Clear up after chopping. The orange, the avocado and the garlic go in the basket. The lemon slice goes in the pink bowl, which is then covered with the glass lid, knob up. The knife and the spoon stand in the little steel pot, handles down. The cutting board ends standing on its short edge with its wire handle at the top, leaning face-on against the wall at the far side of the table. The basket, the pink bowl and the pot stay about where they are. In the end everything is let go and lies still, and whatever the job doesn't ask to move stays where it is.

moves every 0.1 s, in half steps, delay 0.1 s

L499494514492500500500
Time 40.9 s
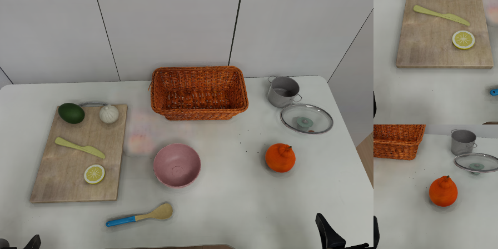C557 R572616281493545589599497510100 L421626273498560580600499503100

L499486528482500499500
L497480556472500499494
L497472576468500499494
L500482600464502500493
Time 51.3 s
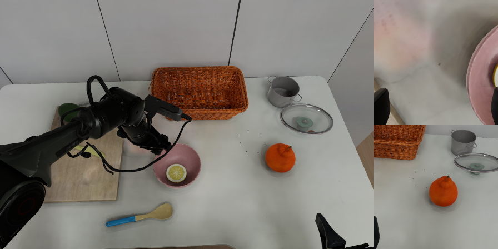C557 R572616281493545589599497510100 L469661346507598520591502458080

L377478601522464491505
L377476603522464491500
L392476595520468491500
L402480588518472493500
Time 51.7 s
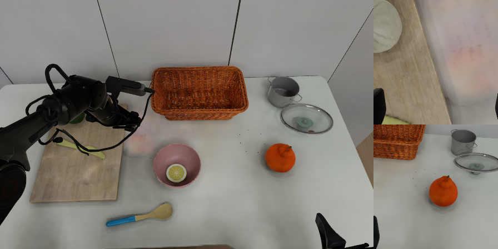C557 R572616281493545589599497510100 L448658362505595532598502479084

L433488563514480495500
L456490546510486494500
L481494527506494494500
L495494516
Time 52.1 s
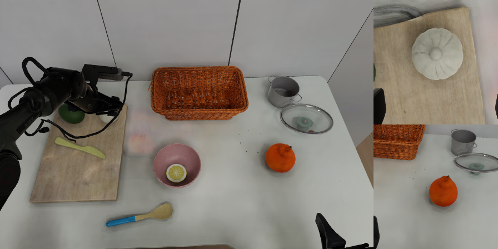C557 R572616281493545589599497510100 L438657369503593538599502488084

L504494510
L506496508
L506496508
L506496506
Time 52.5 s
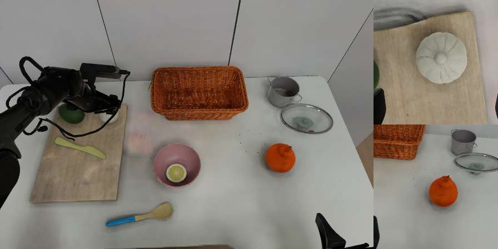C557 R572616281493545589599497510100 L437657370504592538599501488084

L504496506
L502496504
hold
hold
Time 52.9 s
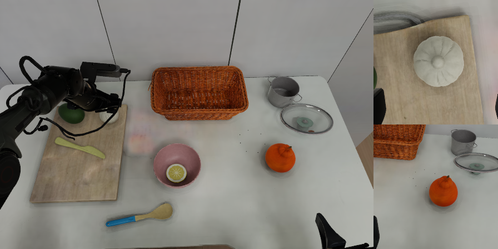C557 R572616281493545589599497510100 L438657371505592539599500488084

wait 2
L500520508
L501540516
L503566526
L503582532
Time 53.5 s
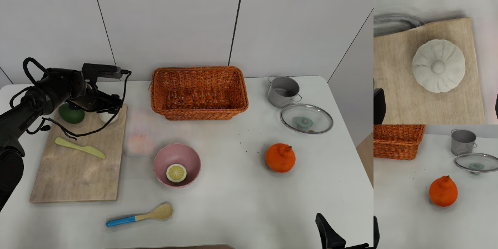C557 R572616281493545589599497510100 L438662373505592539599500488084

L502578534
L503570532
L503546522
L501526516
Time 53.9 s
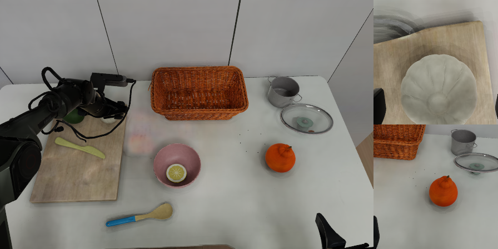C557 R572616281493545589599497510100 L439675377505592538599500488084

L502510508
L500502504
L500498502500500500460
L500498500500500500460
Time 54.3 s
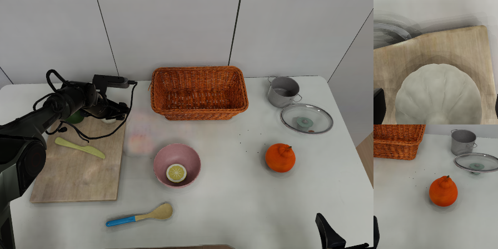C557 R572616281493545589599497510100 L439676378505592539599500488071

L500498500500500500460
L500500498500500500460
L500500498500500500460
L500500498500500500460
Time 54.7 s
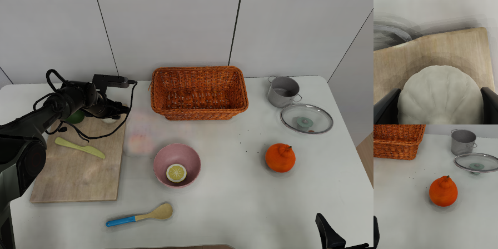C557 R572616281493545589599497510100 L439676378505592539599500488058

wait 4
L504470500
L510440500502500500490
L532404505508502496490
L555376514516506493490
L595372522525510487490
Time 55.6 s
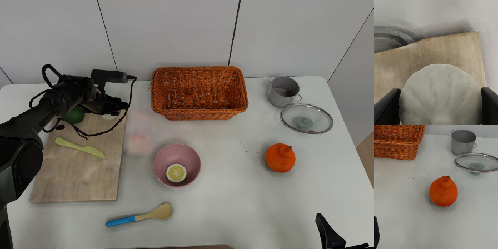C557 R572616281493545589599497510100 L441666380506591542599499487042

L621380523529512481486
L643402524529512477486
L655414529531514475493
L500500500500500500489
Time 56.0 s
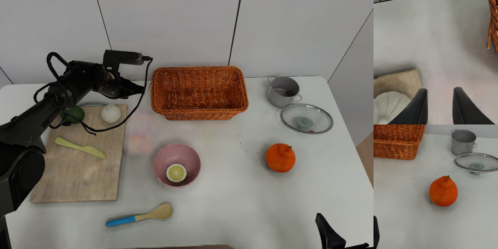C557 R572616281493545589599497510100 L461650384518582554598492480012

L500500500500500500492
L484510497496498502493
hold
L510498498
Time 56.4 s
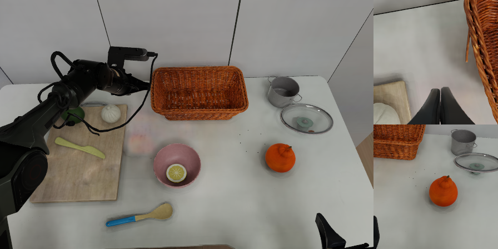C557 R572616281493545589599497510100 L460650384518582555598491481000

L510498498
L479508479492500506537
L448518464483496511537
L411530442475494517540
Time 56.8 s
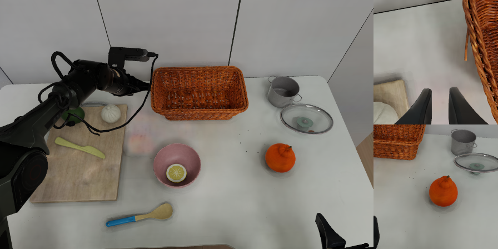C557 R572616281493545589599497510100 L460651382518583552598492481031

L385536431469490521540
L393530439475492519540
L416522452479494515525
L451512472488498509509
